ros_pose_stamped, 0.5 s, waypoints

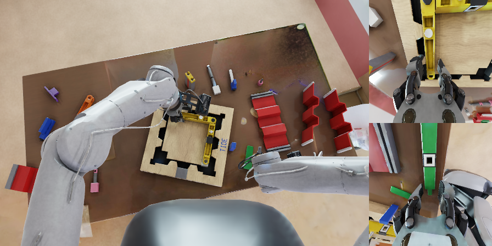R 294 -272 21, 7 -25 -97, -96 -28 0, 39. L 498 34 54, -3 -30 -95, -98 19 -2, 33. Camera 190 16 1005, 28 1 -96, 4 -100 0
right_pose: {position: {x: 0.2940, y: -0.2721, z: 0.0208}, orientation: {x: 0.794, y: -0.594, z: 0.105, w: 0.077}}
right_gripper: {position: 0.0388}
left_pose: {position: {x: 0.4984, y: 0.0342, z: 0.0540}, orientation: {x: 0.629, y: -0.763, z: 0.105, w: 0.107}}
left_gripper: {position: 0.0329}

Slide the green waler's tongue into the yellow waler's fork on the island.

right_pose: {position: {x: 0.2959, y: -0.2720, z: 0.0188}, orientation: {x: 0.793, y: -0.595, z: 0.106, w: 0.075}}
right_gripper: {position: 0.0000}
left_pose: {position: {x: 0.4984, y: 0.0343, z: 0.0540}, orientation: {x: 0.630, y: -0.762, z: 0.105, w: 0.107}}
left_gripper: {position: 0.0331}
